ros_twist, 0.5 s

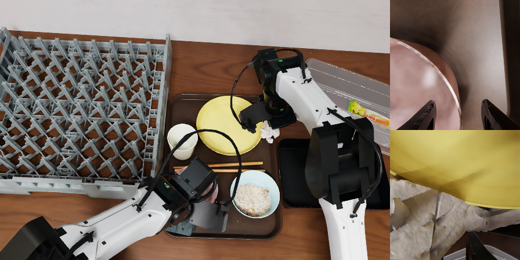R 473 -154 31, 6 -24 -97, 95 31 -2, 17. L 205 73 48, 17 -16 -97, -97 14 -19, 37. Camera 15 54 846, 46 2 -89, 7 -100 1

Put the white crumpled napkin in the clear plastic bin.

right_twist: {linear: {x: 0.000, y: 0.002, z: 0.002}, angular: {x: 0.02, y: 0.00, z: 0.00}}
right_gripper: {position: 0.000}
left_twist: {linear: {x: 0.000, y: 0.000, z: 0.000}, angular: {x: 0.00, y: 0.00, z: 0.00}}
left_gripper: {position: 0.036}
